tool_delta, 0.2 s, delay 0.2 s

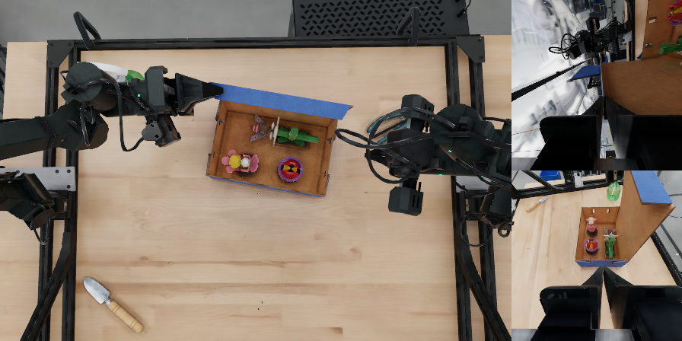R 187 649 86, -66 74 11, 16 0 99, 0. L -79 599 189, 100 -5 6, 4 98 18, 3. Camera 847, -2 100 9, 100 2 0

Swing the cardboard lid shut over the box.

R500500500500500500500 L522507496508501537497
